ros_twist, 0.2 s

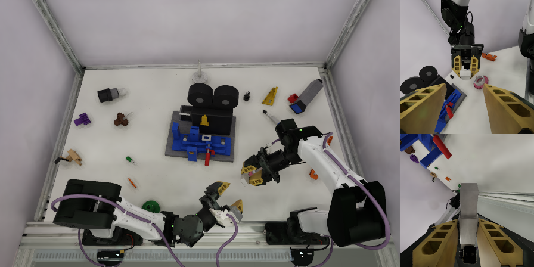R 148 -133 156, -22 82 -53, -62 -54 -57, 26. L 85 -84 181, 68 -73 -5, -62 -55 -56, 61. Camera -159 -4 966, 49 2 -87, 0 -100 -2

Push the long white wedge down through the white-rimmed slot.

right_twist: {linear: {x: 0.002, y: 0.001, z: 0.002}, angular: {x: 0.02, y: -0.01, z: 0.00}}
right_gripper: {position: 0.000}
left_twist: {linear: {x: 0.006, y: -0.014, z: -0.005}, angular: {x: 0.06, y: 0.03, z: -0.02}}
left_gripper: {position: 0.060}
